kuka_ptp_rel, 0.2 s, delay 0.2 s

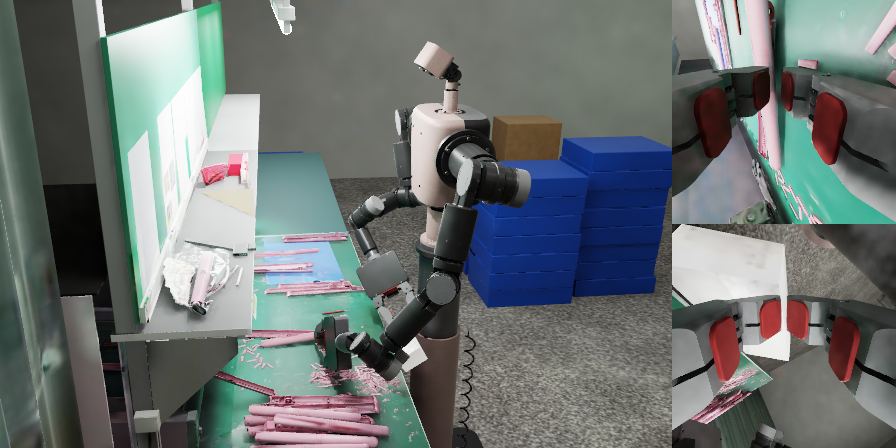R joints -97 106 -143 85 30 -72 -32, 108 88 15, -33 69 -65, -87 4 48, 9. L joints -103 -79 114 -30 77 -60 47, 396 121 19, 16 -86 -48, 1 49 -87, 22. Camera 533 1834 1027, -10 -93 -34, -99 11 0

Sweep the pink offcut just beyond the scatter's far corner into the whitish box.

R: GRIP(8.8)
L: PTP_REL {A1 1.25, A2 0.49, A3 0.07, A4 -1.93, A5 0.52, A6 0.03, A7 -0.86}
